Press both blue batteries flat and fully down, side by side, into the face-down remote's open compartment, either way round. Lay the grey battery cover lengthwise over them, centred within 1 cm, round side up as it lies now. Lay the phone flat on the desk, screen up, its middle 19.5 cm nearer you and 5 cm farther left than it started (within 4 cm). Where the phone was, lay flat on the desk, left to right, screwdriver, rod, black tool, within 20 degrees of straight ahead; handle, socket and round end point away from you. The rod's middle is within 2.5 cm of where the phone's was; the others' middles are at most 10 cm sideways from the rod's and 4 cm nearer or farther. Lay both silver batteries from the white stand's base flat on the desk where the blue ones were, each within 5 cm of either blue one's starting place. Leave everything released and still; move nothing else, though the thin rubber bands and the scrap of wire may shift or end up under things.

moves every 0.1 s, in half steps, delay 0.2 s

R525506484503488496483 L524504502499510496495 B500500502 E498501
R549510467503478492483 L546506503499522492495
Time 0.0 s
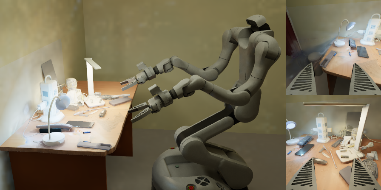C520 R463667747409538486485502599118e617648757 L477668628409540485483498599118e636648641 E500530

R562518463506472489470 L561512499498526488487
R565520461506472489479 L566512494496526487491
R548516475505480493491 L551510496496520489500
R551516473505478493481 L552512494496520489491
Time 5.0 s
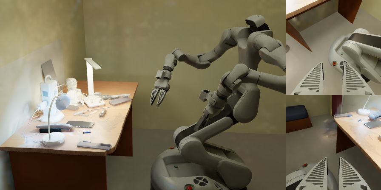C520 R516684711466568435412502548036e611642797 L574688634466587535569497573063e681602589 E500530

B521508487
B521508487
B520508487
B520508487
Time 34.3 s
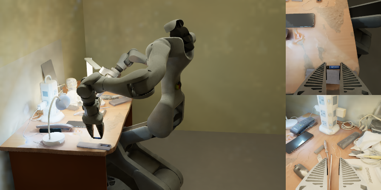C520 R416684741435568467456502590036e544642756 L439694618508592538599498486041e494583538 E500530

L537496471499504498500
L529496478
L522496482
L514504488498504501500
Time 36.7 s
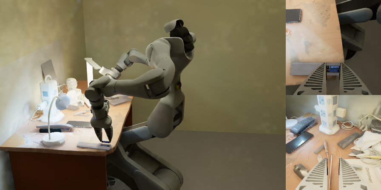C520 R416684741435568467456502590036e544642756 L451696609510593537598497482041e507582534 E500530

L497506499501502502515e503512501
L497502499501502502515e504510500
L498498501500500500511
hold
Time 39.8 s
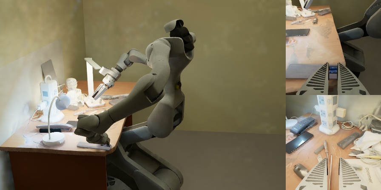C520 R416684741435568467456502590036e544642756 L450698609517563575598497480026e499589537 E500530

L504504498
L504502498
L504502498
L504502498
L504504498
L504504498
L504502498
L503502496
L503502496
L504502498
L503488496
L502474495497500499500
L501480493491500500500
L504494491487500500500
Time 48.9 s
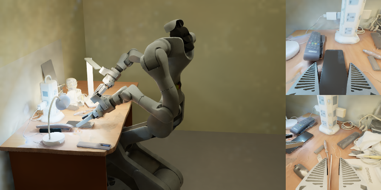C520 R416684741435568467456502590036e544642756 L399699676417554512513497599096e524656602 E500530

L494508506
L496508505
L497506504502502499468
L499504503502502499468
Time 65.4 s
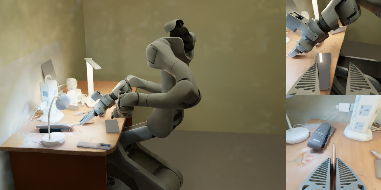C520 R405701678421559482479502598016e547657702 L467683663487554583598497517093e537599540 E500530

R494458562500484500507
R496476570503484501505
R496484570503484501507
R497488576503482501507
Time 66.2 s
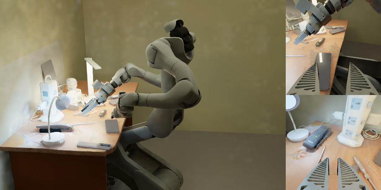C520 R405692697426559467460502592027e542654727 L467683663487554583598497517093e537599540 E500530

R496496582503482501500e494462587
R493496581503484501500
R494498566501486502500
R496496548501490502500
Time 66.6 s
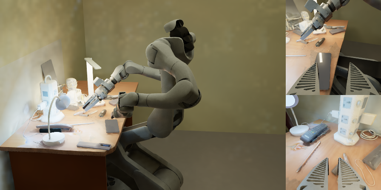C520 R404692713432559457447502585030e541648745 L467683663487554583598497517093e537599540 E500530

R497496538500492500500
R499496532500492500500
R497496529501494502500
R497496524501494502500
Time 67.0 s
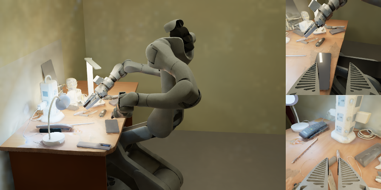C520 R404693720435559452442502582030e540645751 L467683663487554583598497517093e537599540 E500530

R498496522
R497494520502496499500
R498494517
R497494520501496502500
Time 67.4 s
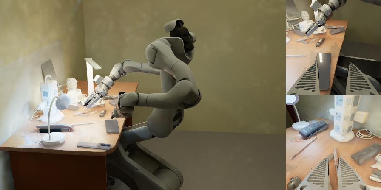C520 R404693724436559450439502579030e539643753 L467683663487554583598497517093e537599540 E500530

R498496517
R498496513
R498494505
R497494504
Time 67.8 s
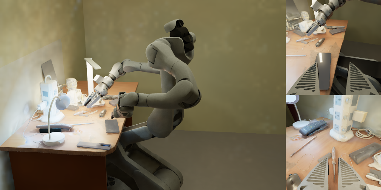C520 R404694727437559449438501578030e538642755 L467683663487554583598497517093e537599540 E500530

R499494503
R499494503
R499494503
R498494501
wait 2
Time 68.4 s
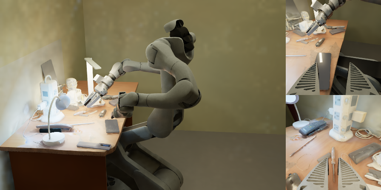C520 R404693728437559449438501578030e538641755 L467683663487554583598497517093e537599540 E500530

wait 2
R488514490500498500500
R480526483500496500500
R476526481
R478518484
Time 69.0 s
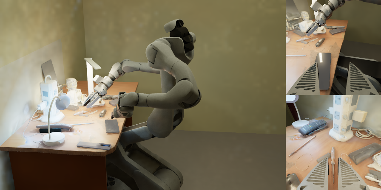C520 R402696726438559448437501577030e536642754 L467683663487554583598497517093e537599540 E500530

R484516486
R485514490500498500500
R486512491
R490506494
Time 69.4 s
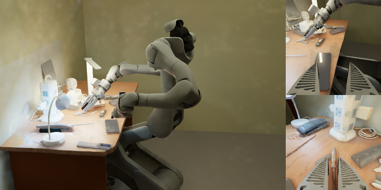C520 R399699724439559448436501577030e533642752 L467683663487554583598497517093e537599540 E500530

R494506494
R494510494
R492510493
R493508495
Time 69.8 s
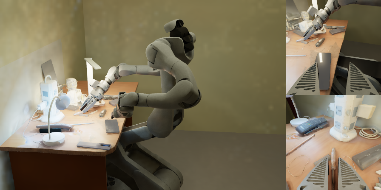C520 R398701723439559447435501576030e531642750 L467683663487554583598497517093e537599540 E500530

R493506495
R495504498500500500477
R496502500500500500477
R497502499500500500491
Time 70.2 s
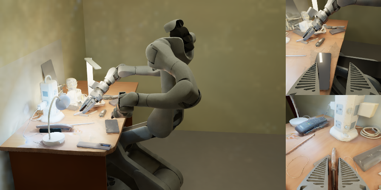C520 R397702722439559447435501576023e530642749 L467683663487554583598497517093e537599540 E500530

R500502496500500500494
R501502497500500500494
R501502497500500500494
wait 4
R501474497
R501446497
R504446478500510500490
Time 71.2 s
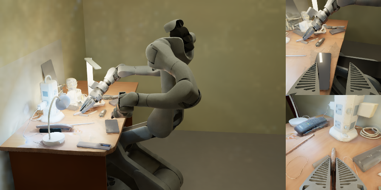C520 R397701721439559447435501576013e530642749 L467683663487554583598497517093e537599540 E500530

R509458452500516500490
R519484449497512499490
R518496445497514499490
R518498436497520499490
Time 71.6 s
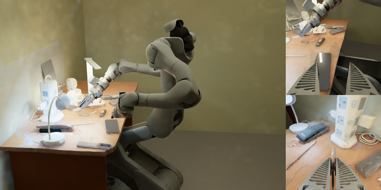C520 R397692716435559452440500580013e532644748 L467683663487554583598497517093e537599540 E500530

R523498420496518497490
R518500448496510497490
R515500451497512499490
R514502445499518498490
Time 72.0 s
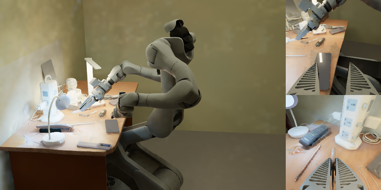C520 R400691703430559459450500587013e537650738 L467683663487554583598497517093e537599540 E500530

R521504423496518497490
R514504450497510499490
R517508446497510499490
R517510443500518500490
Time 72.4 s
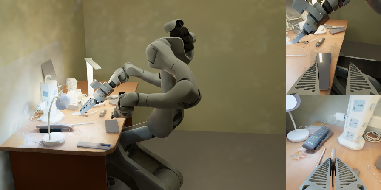C520 R403691693426559467460501592013e539654725 L467683663487554583598497517093e537599540 E500530

R524510417496518497490
R517508446496510497490
R512510455497510499490
R511514460500514500490
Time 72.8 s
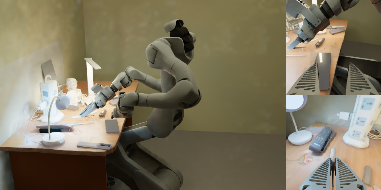C520 R406692682423559475470501595013e543657710 L467683663487554583598497517093e537599540 E500530

R515516447497510499490
R511514465497508499490
R506520481
R504524491
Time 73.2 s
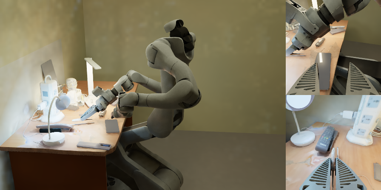C520 R408694674421558481477501597013e547656700 L467683663487554583598497517093e537599540 E500530

R504524498
R504524500
R504522500
R503516501
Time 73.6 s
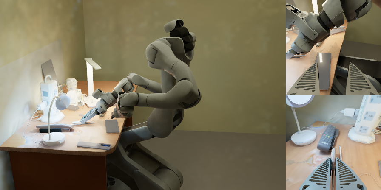C520 R408697671421558482479502598013e549656698 L467683663487554583598497517093e537599540 E500530

R503516501e497502511
R503518501
R500516504
R499508503502502499514
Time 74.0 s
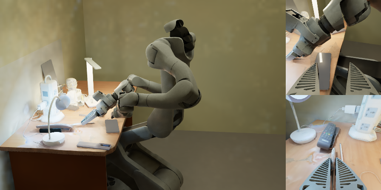C520 R408700671421558482479502598013e549657699 L467683663487554583598497517093e537599540 E500530

R500504500499500498513
R499502498499500498511
R501504502
R500502504
